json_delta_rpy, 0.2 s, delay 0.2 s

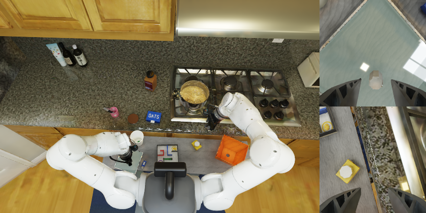R 401 -240 134, 8 25 -97, 96 -29 0, 31. L 227 257 -56, 0 0 -100, -88 -47 0, 36. Camera -99 27 1172, 51 2 -86, 2 -100 -1

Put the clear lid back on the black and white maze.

{"right": {"grip": 0.48}, "left": {"grip": 0.00}}
